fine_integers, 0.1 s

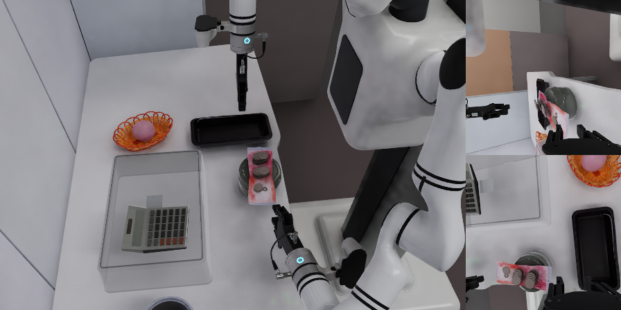R 267 -138 200, 1 20 -98, -6 -98 -20, 37. L 216 142 99, 13 -93 -33, 4 34 -94, 30. Camera 360 596 855, -6 -65 -76, -100 10 0
26712,-13786,19962,-29348,844,-21,3709,21579,14168,9939,-617,24676,-17325,3000

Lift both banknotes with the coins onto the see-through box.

27058,-14667,20355,-29180,922,-68,3694,21582,14175,9936,-621,24687,-17305,2989
